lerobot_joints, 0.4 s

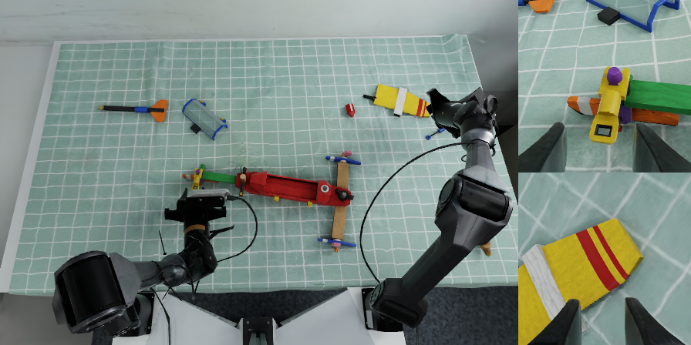R joints -26 122 -91 19 30 18, 505 -499 85, 58 -9 -81, -70 -57 -44, 24. L joints -63 95 -26 -88 -57 38, 275 157 78, 85 15 -50, 7 -98 -17, 35. Camera 6 0 928, 36 -1 -93, -2 -100 0
{"right_j1.pos": -25.7, "right_j2.pos": 122.0, "right_j3.pos": -91.0, "right_j4.pos": 18.7, "right_j5.pos": 30.1, "right_j6.pos": 18.0, "right_grip.pos": 23, "left_j1.pos": -63.0, "left_j2.pos": 95.3, "left_j3.pos": -25.9, "left_j4.pos": -88.0, "left_j5.pos": -56.8, "left_j6.pos": 37.8, "left_grip.pos": 34}

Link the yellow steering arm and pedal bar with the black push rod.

{"right_j1.pos": -27.9, "right_j2.pos": 124.2, "right_j3.pos": -95.6, "right_j4.pos": 5.9, "right_j5.pos": 39.8, "right_j6.pos": 30.0, "right_grip.pos": 24, "left_j1.pos": -63.0, "left_j2.pos": 95.3, "left_j3.pos": -25.9, "left_j4.pos": -88.0, "left_j5.pos": -56.8, "left_j6.pos": 37.8, "left_grip.pos": 33}
